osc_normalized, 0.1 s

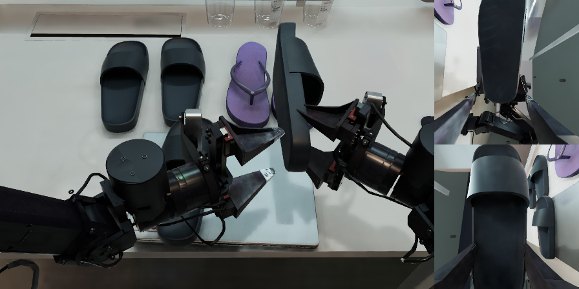R 270 -104 216, 59 81 -2, -2 -1 -100, 71. L 220 -63 217, 45 -89 -1, 0 -1 100, 88. Camera -119 12 674, 62 -1 -79, 0 -100 1

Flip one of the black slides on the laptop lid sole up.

[0.000, 0.000, 0.000, 0.000, 0.000, 0.000, 0.31, 0.006, -0.037, 0.001, 0.000, 0.000, 0.000, -1.00]
